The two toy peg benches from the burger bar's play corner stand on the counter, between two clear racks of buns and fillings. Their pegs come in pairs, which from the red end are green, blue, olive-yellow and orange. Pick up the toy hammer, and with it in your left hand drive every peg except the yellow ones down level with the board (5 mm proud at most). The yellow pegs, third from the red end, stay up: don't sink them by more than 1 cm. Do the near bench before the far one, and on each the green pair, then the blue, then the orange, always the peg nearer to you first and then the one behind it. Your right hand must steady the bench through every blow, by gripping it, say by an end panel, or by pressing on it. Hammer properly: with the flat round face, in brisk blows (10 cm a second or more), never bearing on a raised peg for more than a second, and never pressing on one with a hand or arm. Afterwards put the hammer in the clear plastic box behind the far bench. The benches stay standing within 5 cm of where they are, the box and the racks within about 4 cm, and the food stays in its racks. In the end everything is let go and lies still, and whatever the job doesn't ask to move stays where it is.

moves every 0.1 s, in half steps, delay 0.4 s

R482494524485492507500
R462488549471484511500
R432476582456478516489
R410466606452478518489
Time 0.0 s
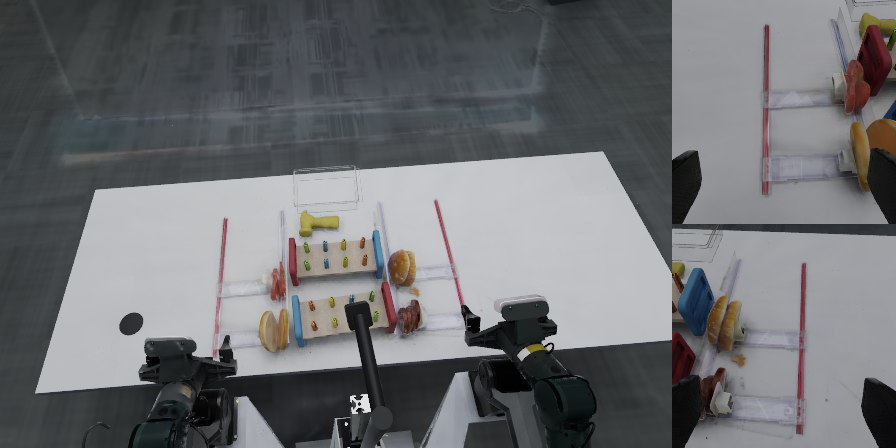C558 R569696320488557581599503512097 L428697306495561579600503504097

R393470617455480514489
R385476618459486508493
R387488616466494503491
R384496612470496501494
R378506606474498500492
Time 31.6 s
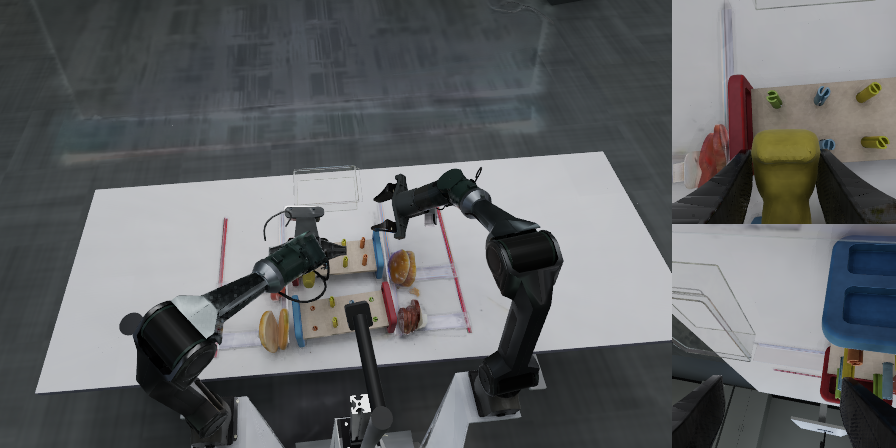C558 R519719390432571519491519402070 L478711362495587549600505502037

R500536502
R500542500
R506546499 L500498500500502502490
R510546499
R512544499
R516542499
R516534501
R514534499
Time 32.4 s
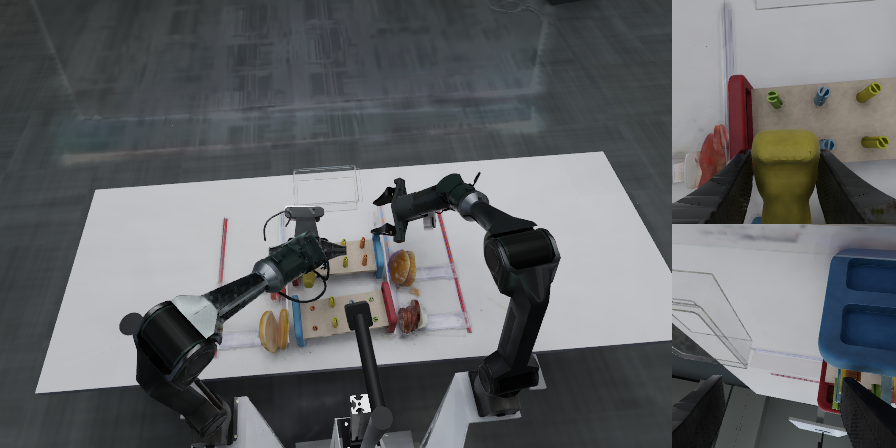C558 R519722390432570519492519402070 L478711362495587549600505502037

R512534499
R512534499
R514534499
R514534499
R512532499
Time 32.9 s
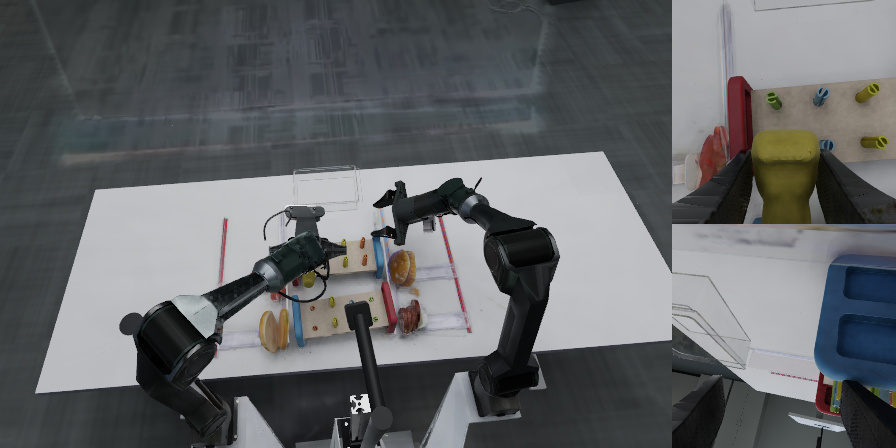C558 R519724390430569520492520402070 L478710362495587549600505501037

R512532499
R512532499
R512532499 L495576493
R512532499 L489652487
R512532499 L491644487
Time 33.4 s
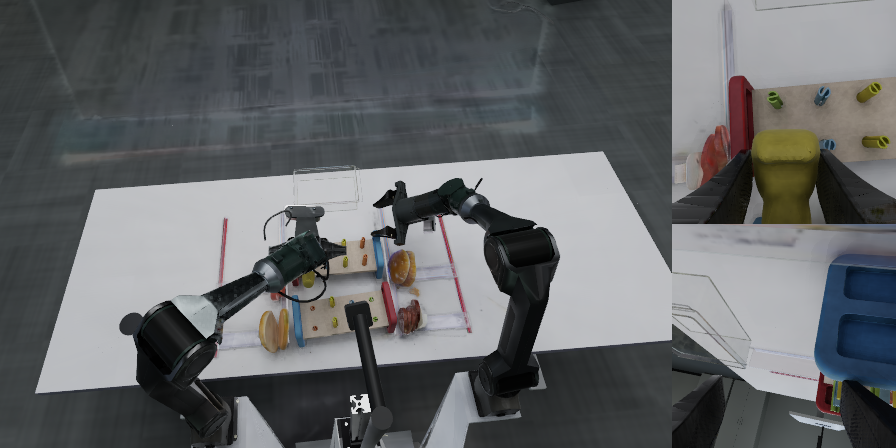C558 R519724390430568520492520402070 L478710362495587549600506501037

R512532499 L497596490
R512532499 L493564487
R512532499 L491558485494500501490
R512532499 L494456501494502503490
R512532499 L496360518491504505490
R512532499 L494370562491516505490
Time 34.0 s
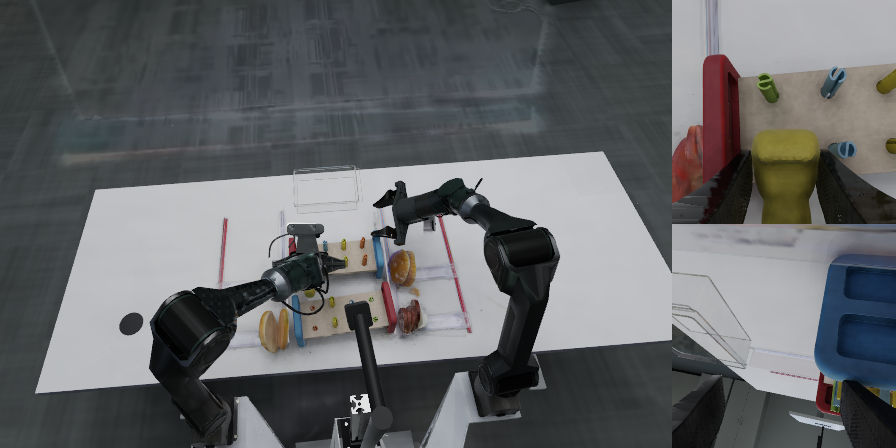C558 R519724390430568520492520402070 L477727363496585553600504501037

R512532499 L491412600496526500490
R512532499 L483552559498520500490
R512532499 L480660500498510502490
R512532499 L490654475
R512532499 L498602480
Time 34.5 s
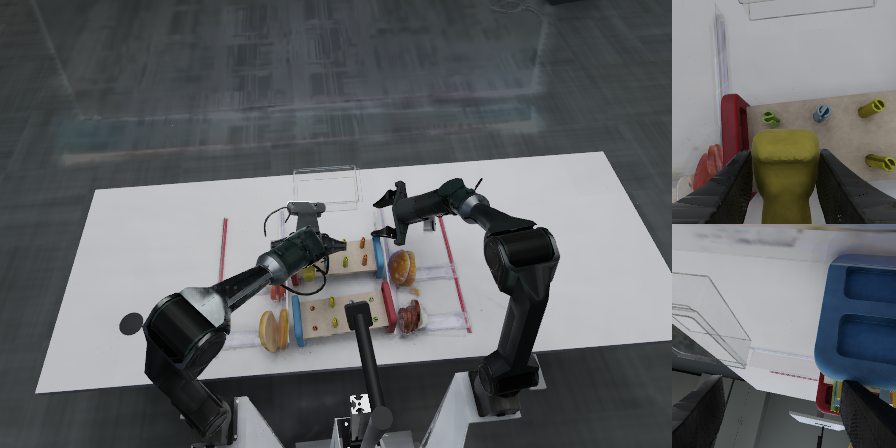C558 R519724390430568520492520402070 L478712369497586550600505497037

R512532499 L496572482
R512532499 L494566481492498501490
R512532499 L512460477490502501490
R512532499 L529360470486504503490
R512532499 L560374437480514500490
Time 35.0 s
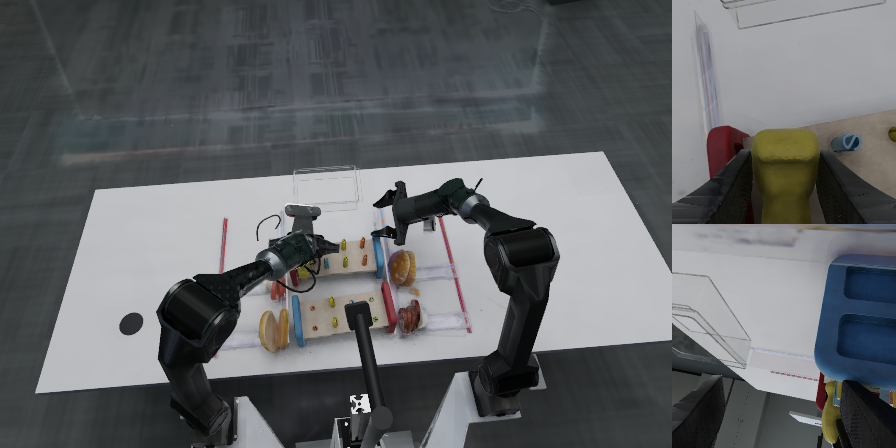C558 R519724390430568520492520402070 L475726375502584553599504490037

R512532499 L586412413485522491490
R512532499 L564470431491518491490
R512532499 L531496463494510495490
R512532499 L507496487
R512532499 L498496496
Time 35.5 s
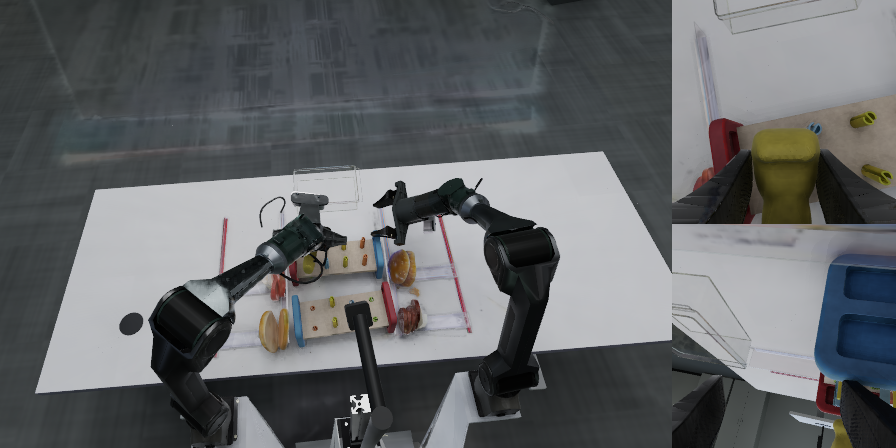C558 R519724390430568520492520402070 L482713370503588547599504487037

R512532499 L498494496
R512532499 L498494496
R512532499 L498496496
R512532499
R512532499
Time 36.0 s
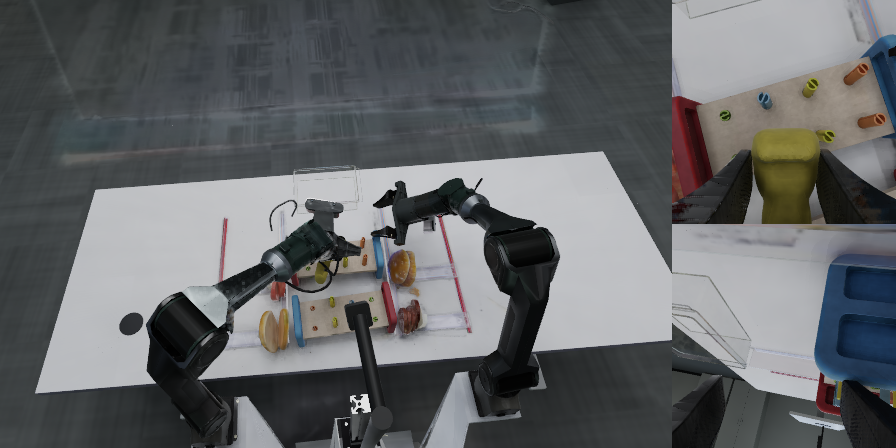C558 R519724390430568520492520402070 L488711364508590544598501480037

R512532499
R512532499
R512532499
R512532499 L491578493
R512532499 L481656484498500500490
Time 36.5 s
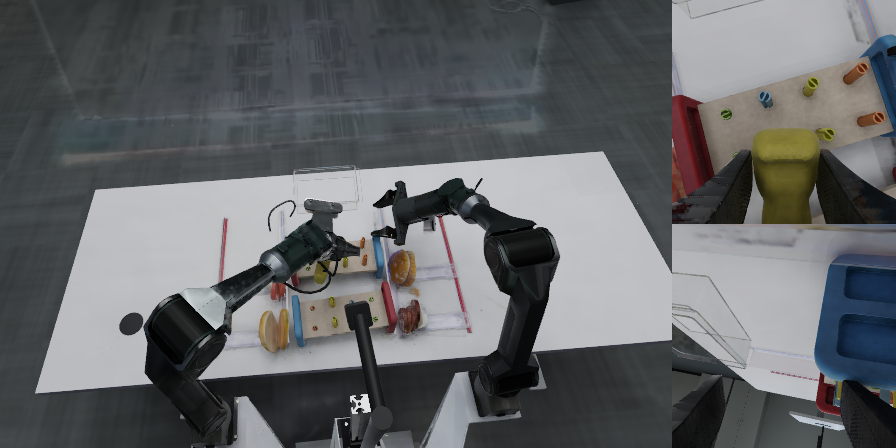C558 R519724390430568520492520402070 L488711363508589544598500481037

R512532499 L487644487
R512532499 L492600495
R512532499 L492572495496498504490
R512532499 L492564495493498505490
R512532499 L497462512493496507490
R512532499 L502362526493494507490
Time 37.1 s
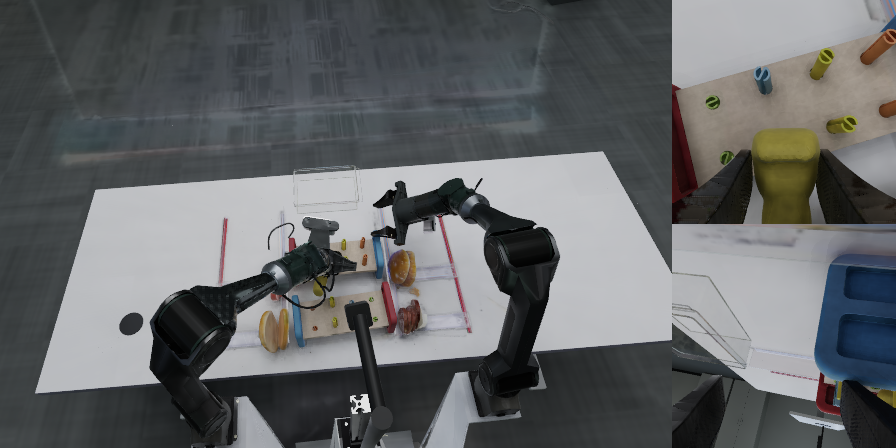C558 R519724390430568520492520402070 L487724362511588546598499480037

R512532499 L494372568497490506490
R512532499 L493414602508486499490
R512532499 L482554563508490499490
R512532499 L476670504500496504490
R512532499 L482664482
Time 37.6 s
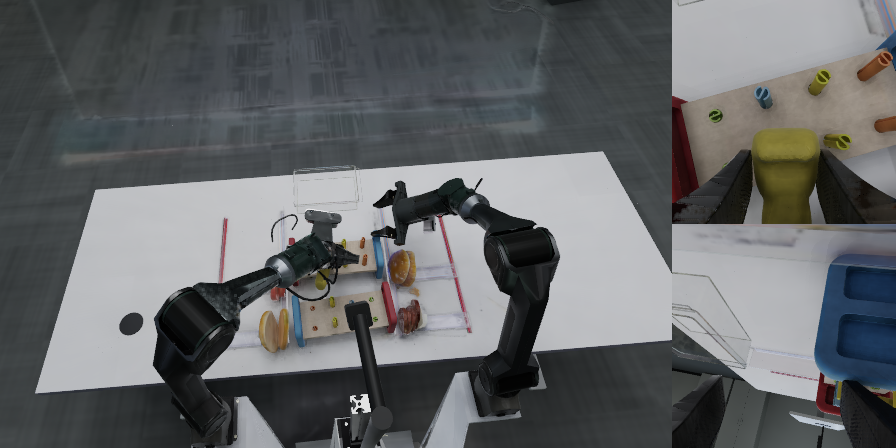C558 R519724390430568520492520402070 L488717366509589546598500482037

R512532499 L493608487
R512532499 L495576490494502503490
R512532499 L493570489491500505490
R512532499 L506462497491498505490
R512532499 L518358500489498507490
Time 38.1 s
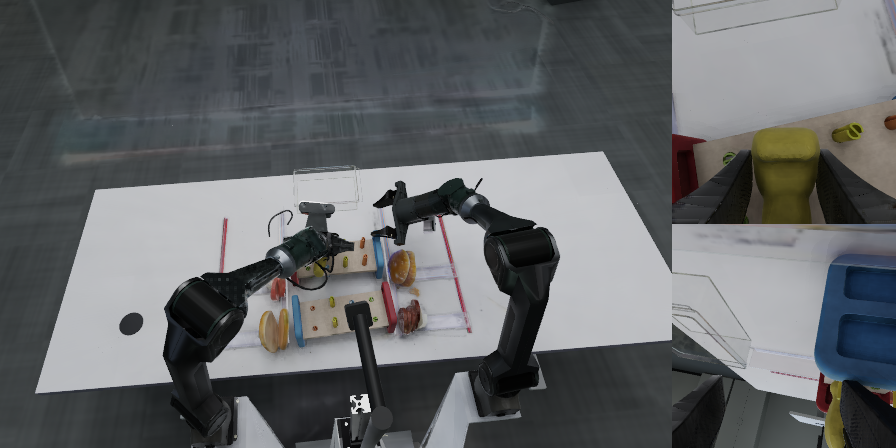C558 R519724390430568520492520402070 L485724374509585552599498486037

R512532499 L569370472493496507490
R512532499 L617410444502496500490
R512532499 L647472427506492497490
R512532499 L647502427508488499490
R512532499 L572588456506490503490
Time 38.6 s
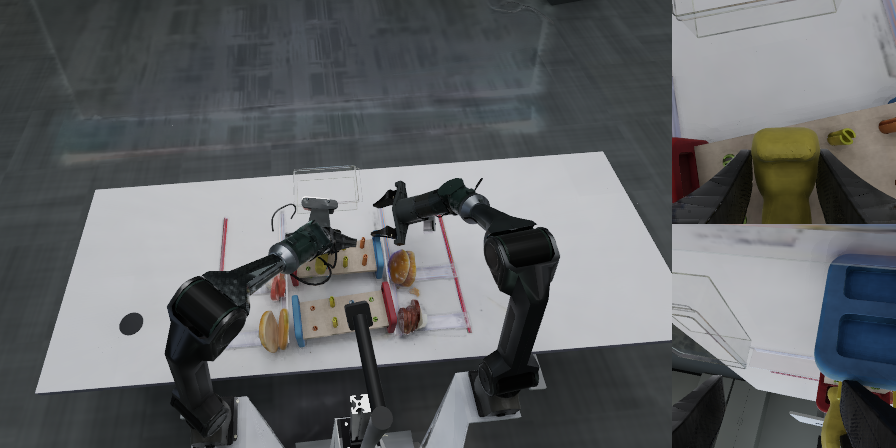C558 R519724390430568520492520402070 L488718375506587550599500487037

R512532499 L501666484502494502490
R512532499 L474652504
R512532499 L479606508
R512532499 L483576507497496506490
R512532499 L484570503497496508490
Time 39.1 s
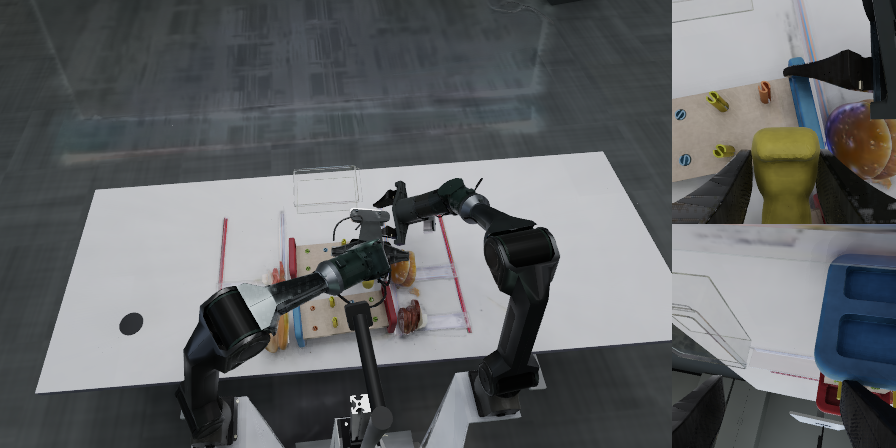C558 R519724390430568520492520402070 L513712361507585553599499489037

R512532499 L484462517495496508490
R512532499 L489356529495496508490
R512532499 L486368567502498502490
R512532499 L483408599511500491490
R512532499 L478554564509500491490
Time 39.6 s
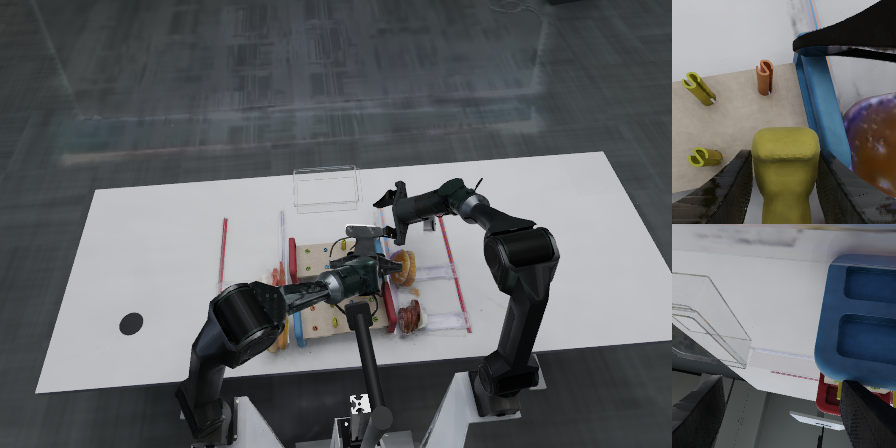C558 R519724390429568520492520402070 L512727363510582556599496489037

R512532499 L477668514502500498490
R512532499 L489666487
R512532499 L499614486
R512532499 L501580488496502504490
R512532499 L501576488493502505490
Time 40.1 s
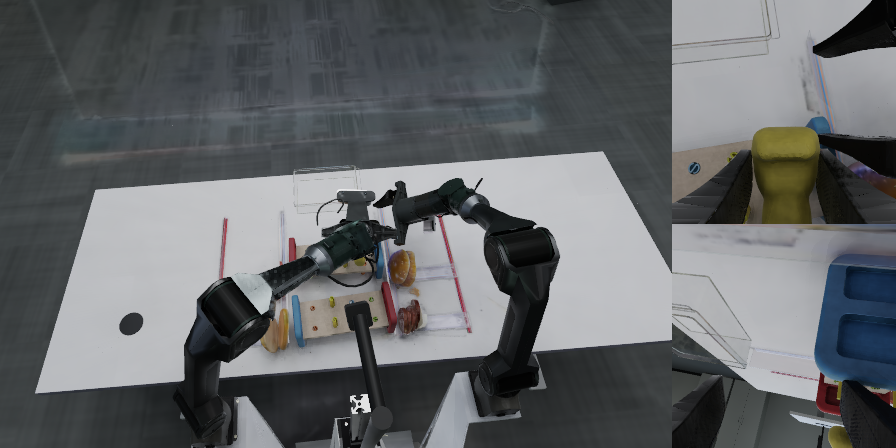C558 R519724390429568520492520402070 L508711375510581558599494492036

R512532499 L509464495491502505490
R512532499 L516354497491502507490
R512532499 L514368497491502507490
R512532499 L506408497
R512532497 L502470498
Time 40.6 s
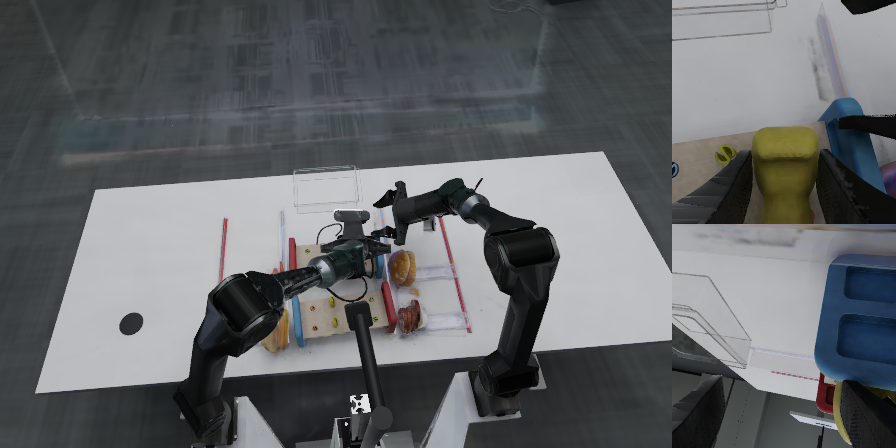C558 R519724390429568520492520402070 L507727375511579561599492491036

R512532499
R512532499
R512532499
R512532499
R512532499
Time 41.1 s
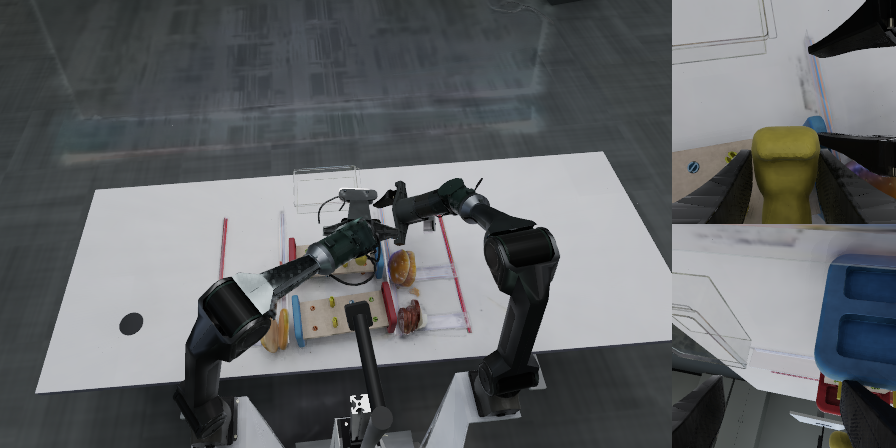C558 R519724390429568520492520402070 L509710375510581557599495491036

R512532499
R512532499
R512532499
R512532497
R512532499
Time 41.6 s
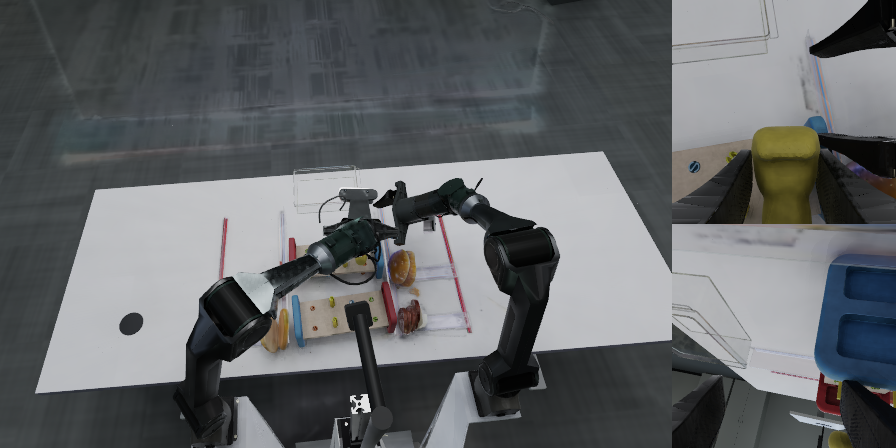C558 R519724390429568520492520402070 L509710375509582557600495492036

R506518501 L493492530502506500490
R500502500 L489482561502510500490
R498484502 L478480607504518500490
R496464502 L470480638506524499490
R511446493 L462490653508530499490
R522432480 L462496655512534499490
R543434466 L460504653516536497490
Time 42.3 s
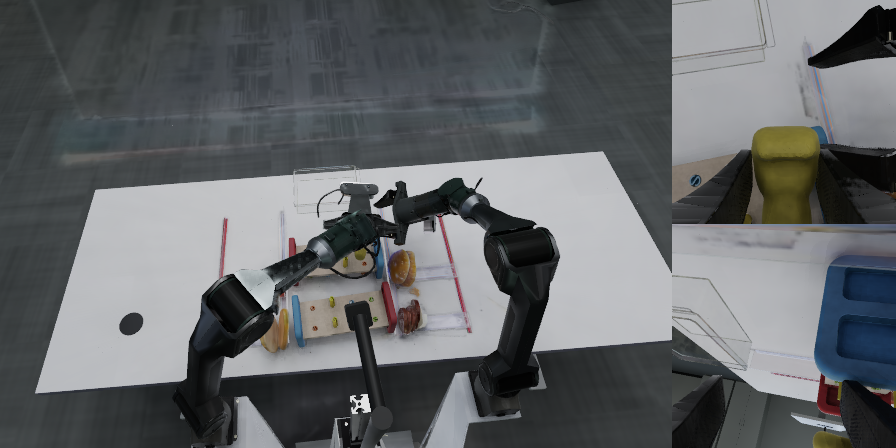C558 R519724390430569520491519402070 L509710378510582557599496488036

R562442459 L458508651520538496490
R568454454 L457516649527542492490
R567458452 L455522649531544491490
R556466459 L464536613529546491490
R545470464 L473548578525546490490
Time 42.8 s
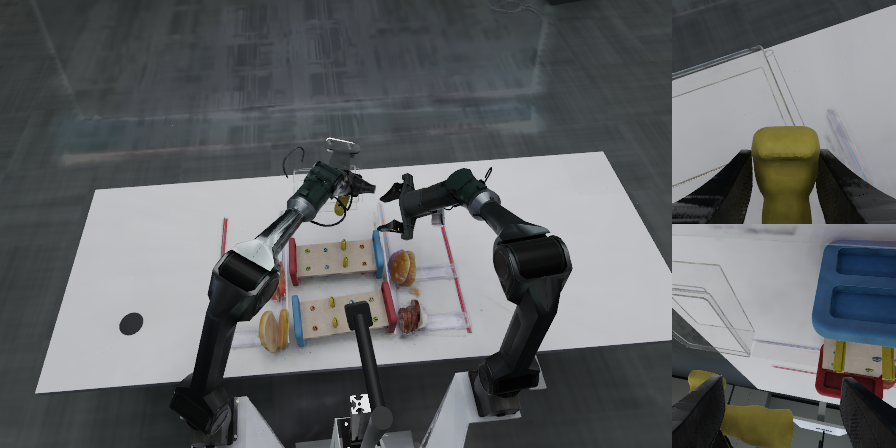C558 R524714388432570520491519402070 L501710412523579557594497467036

R526482476 L489560535515532493490
R511490485 L501562512509516495490
R503496492 L501556506504504496490
R501498494 L504552504
R501498494 L502548504
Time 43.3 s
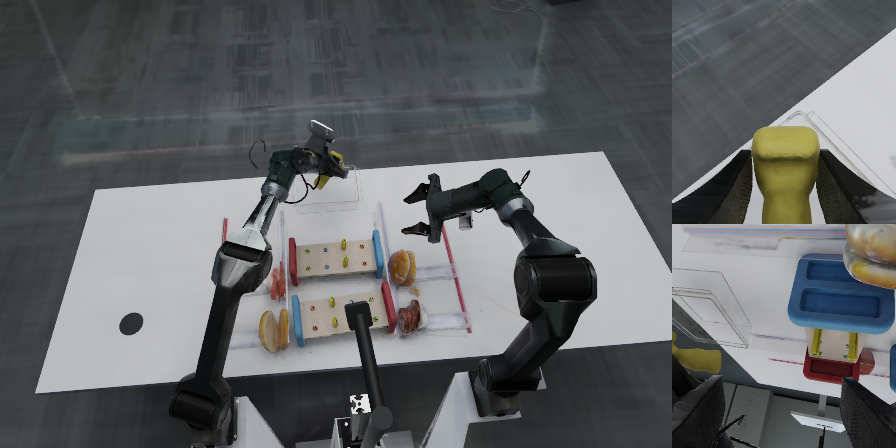C558 R536707381432570520490519402070 L493718435544568558581498441036

R501498494 L500546504
L500542504
L500538504
L498522504
L498508504
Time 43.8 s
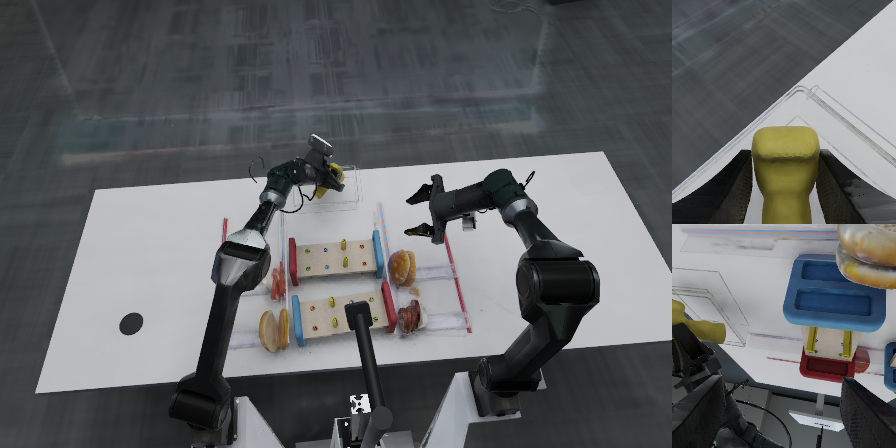C558 R537706380432570520491519402070 L493732436550566556575499434036

L498500504
L498498504
L498498504
L498498504
hold
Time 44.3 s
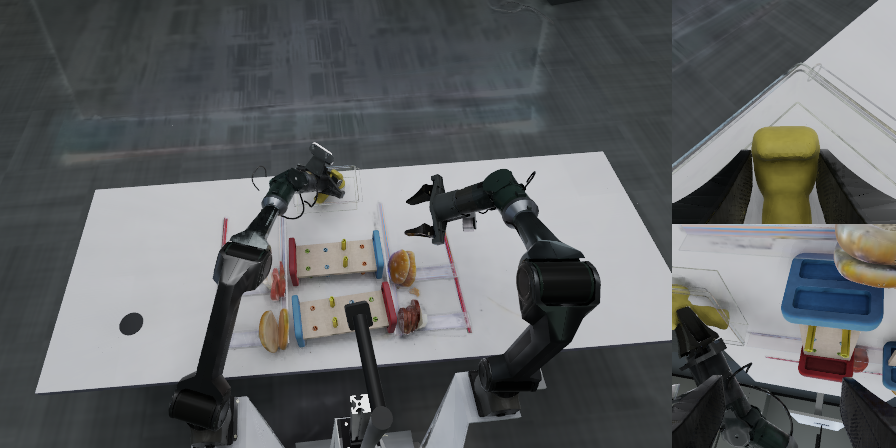C558 R537706379431570519491519402070 L493739436550566556575499434036

hold
hold
L500496500
L500496500
L500496500
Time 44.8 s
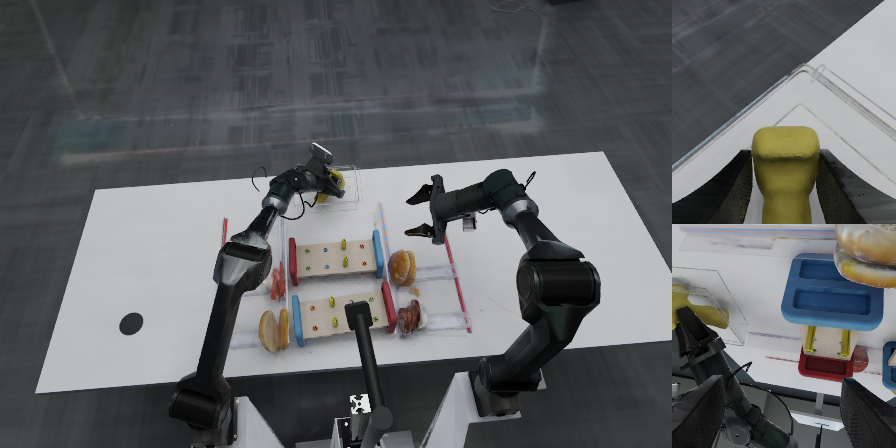C558 R537706379431570519491519402070 L493739436550566557576499435036

L500494500
L500494500
L500494502
L500494502
L502496500
L502496500
L500496502
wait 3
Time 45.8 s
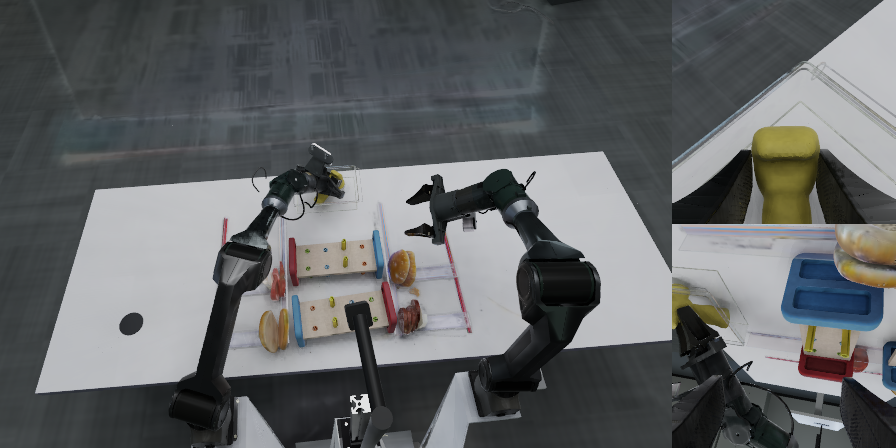C558 R537706379431570519491519402070 L493739436550566557576498435036

L502498500500500500529
L502498500500500500529
L500500500500500500523
L498502500500500500505
L500504498
hold
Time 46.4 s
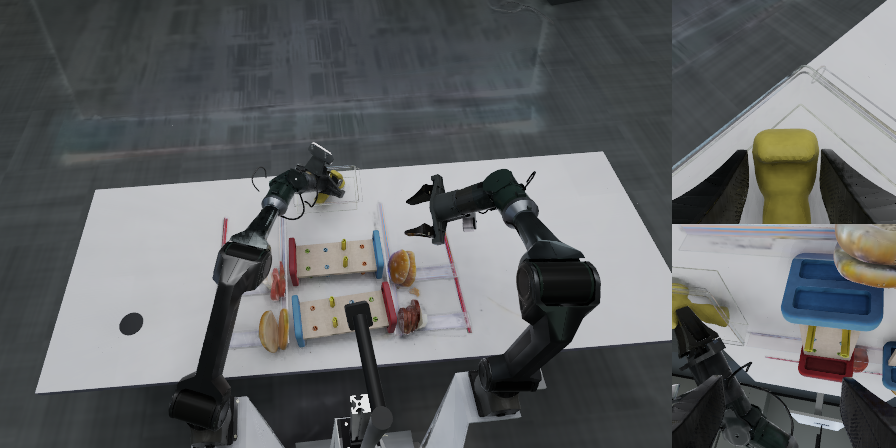C558 R537706379431570519491519402070 L493739436550565557576499435050

L500504498
L495478493
L491454489
L484418480
L478396472
L464388459
L450388449
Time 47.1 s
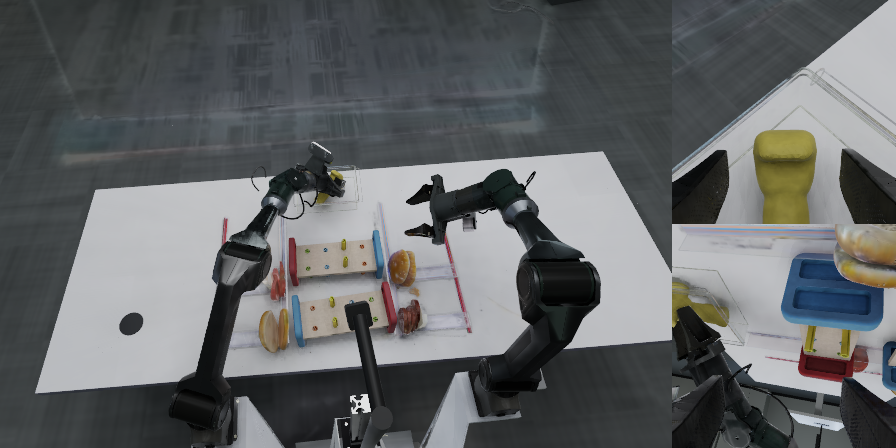C558 R537706379431570519491519402070 L493737436550565557576499435064

L450410451494498501500
L456428458494498503500
L470466473494500503500
L481496484494500501500
L489514493494500501500
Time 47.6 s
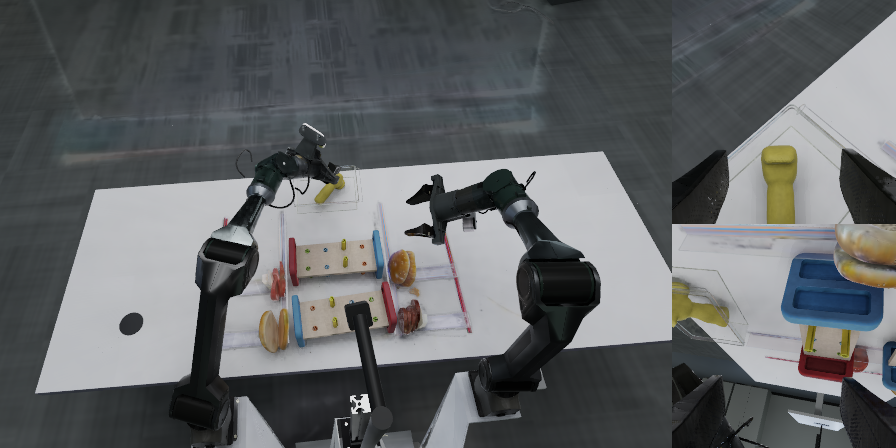C558 R537706379431570519491519402070 L489712430551563558576500435064

L490518495494500501500
L492514497
L492514497
L494512497
L496510498
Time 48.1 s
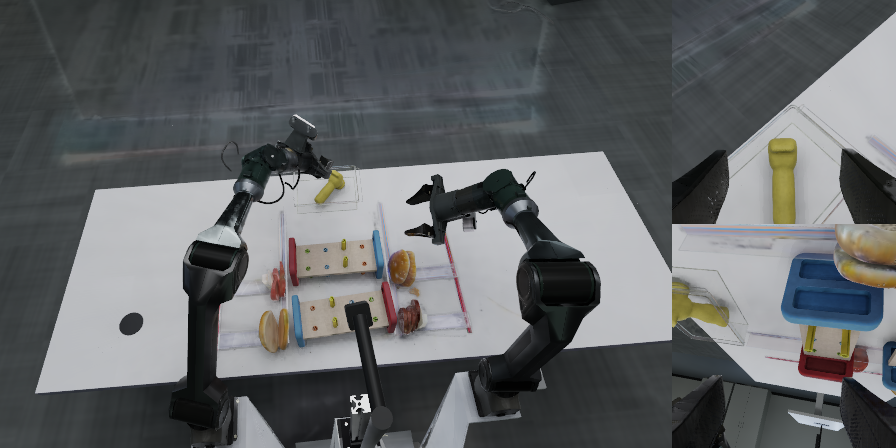C558 R537706379431570519491519402070 L485704426550564558576500435064

L498506500
L500504500
hold
hold
hold
